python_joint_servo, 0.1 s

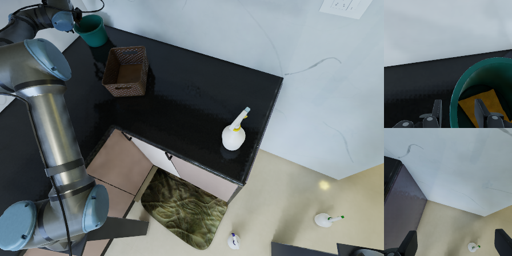R joints -74 -55 -111 -78 83 14, 379 -553 436, 47 -1 -88, 0 -100 1, 88. L joints -67 -149 -44 -51 103 -38, 904 797 124, 32 39 -86, 88 -47 12, 42. Camera 62 -2 771, 44 13 -89, 14 -99 -7
right.servo_j([-1.284, -0.967, -1.930, -1.367, 1.448, 0.252])
right.gripper.move(0.088)
left.servo_j([-1.167, -2.603, -0.770, -0.884, 1.804, -0.658])
left.gripper.move(0.042)

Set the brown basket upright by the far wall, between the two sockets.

left.servo_j([-1.166, -2.599, -0.772, -0.884, 1.802, -0.657])
